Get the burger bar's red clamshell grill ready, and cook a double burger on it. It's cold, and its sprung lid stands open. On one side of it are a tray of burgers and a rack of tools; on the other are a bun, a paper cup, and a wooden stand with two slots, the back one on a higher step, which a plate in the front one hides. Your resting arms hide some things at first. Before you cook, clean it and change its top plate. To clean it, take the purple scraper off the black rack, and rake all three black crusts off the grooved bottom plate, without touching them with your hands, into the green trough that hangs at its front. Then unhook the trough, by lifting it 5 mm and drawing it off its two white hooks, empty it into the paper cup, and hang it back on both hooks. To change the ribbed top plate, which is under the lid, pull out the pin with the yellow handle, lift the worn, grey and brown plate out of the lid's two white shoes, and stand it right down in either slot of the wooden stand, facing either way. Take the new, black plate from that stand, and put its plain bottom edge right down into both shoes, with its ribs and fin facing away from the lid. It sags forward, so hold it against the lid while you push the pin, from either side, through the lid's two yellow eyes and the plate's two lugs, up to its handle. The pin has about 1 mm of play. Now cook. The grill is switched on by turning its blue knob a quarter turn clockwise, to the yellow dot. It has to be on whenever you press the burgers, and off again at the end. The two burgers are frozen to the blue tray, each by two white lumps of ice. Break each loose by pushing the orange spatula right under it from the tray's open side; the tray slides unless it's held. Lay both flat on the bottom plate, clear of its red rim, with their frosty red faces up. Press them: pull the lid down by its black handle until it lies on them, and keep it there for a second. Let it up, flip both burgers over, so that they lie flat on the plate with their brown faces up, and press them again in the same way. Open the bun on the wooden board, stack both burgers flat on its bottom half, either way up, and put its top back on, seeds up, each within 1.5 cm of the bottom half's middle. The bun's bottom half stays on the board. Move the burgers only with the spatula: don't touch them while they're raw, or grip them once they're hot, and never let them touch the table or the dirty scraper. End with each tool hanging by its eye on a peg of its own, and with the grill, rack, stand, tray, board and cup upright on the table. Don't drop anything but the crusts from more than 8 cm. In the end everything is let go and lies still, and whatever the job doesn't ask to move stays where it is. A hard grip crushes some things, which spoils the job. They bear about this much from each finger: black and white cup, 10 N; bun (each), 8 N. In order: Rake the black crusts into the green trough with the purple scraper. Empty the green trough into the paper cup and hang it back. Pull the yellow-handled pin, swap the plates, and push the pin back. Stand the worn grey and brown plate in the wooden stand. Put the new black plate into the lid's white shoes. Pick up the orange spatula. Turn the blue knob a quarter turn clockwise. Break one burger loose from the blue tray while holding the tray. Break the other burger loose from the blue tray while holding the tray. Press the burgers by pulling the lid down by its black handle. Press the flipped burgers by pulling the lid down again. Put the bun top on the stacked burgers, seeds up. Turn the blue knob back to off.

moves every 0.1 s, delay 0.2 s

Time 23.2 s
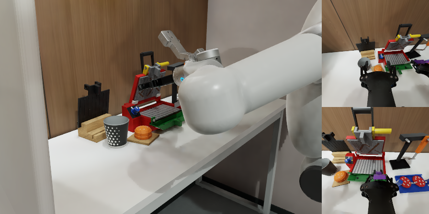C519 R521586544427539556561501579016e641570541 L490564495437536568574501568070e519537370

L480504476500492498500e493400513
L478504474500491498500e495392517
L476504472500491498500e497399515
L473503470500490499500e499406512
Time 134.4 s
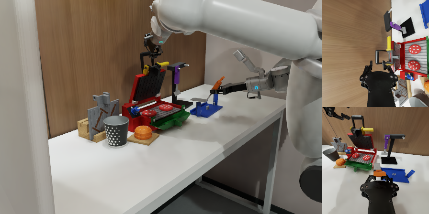C519 R552585550415529544547502588016e667531561 L490543546477543587537587467038e512502409

hold
L498505510499501500500
L495509517
L495512517
L496509511
L498507509
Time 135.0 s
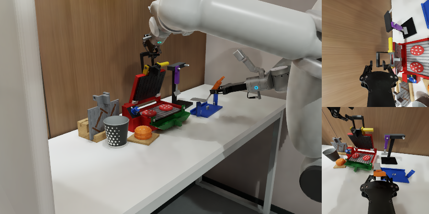C519 R552585550415529544547502588016e668531561 L489544550478543587537587466038e513503413

L497506508
L498506508
L498505507
L498505507
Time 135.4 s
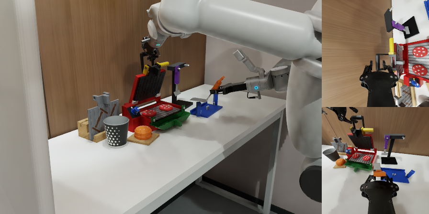C519 R552585550415529544547501588016e668531561 L488547554478544587537587466038e513504417

L498504506
L498505506
L499504504
L500503502
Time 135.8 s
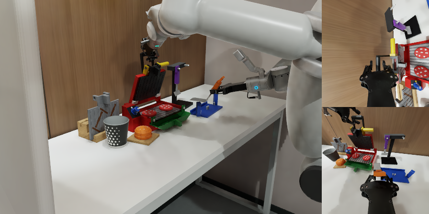C519 R552585550415529544547501588016e668531561 L487548557478544587537587466038e513505420

hold
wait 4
L500500500500500500495
L500500500500500500495
L500500500500500500495
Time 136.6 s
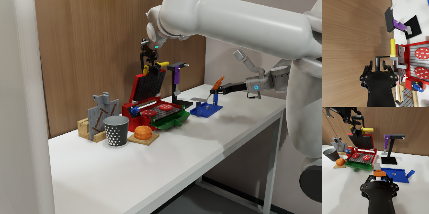C519 R552585550415529544547501588016e668531561 L487549557478544587537587466037e514506421

L500500500500500500495
L500500500500500500495
L500500500500500500495
L500500500500500500495
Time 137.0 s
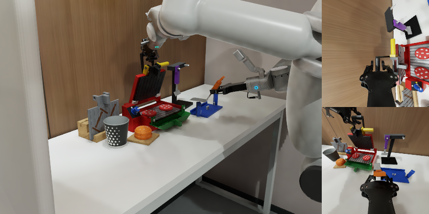C519 R552585550415529544547501588016e668531561 L487549557478544587537587466030e514506421

L500500500500500500495
L500500500500500500495
L500500500500500500495
L500500500500500500495
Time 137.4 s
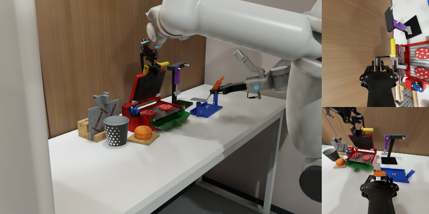C519 R552585550415529544547501588016e668531561 L487549557478544587537587466024e514506421

L500500500500500500495
L500500500500500500495
L500500500500500500495
L500500500500500500495
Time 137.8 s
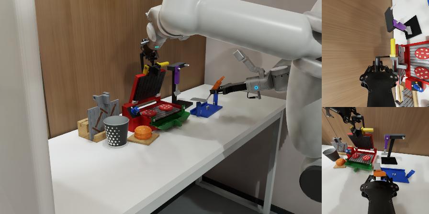C519 R552585550415529544547501588016e668531561 L487549557478544587537587466017e514506421

L500500500500500500495
L500500500500500500495
L500500500500500500508
hold
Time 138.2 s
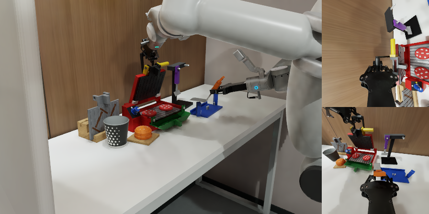C519 R552585550415529544547501588016e668531561 L487549557478544587537587466016e513506421

L511503490501500501500
L522507481
L527509476501500502500
L527513476502500502500
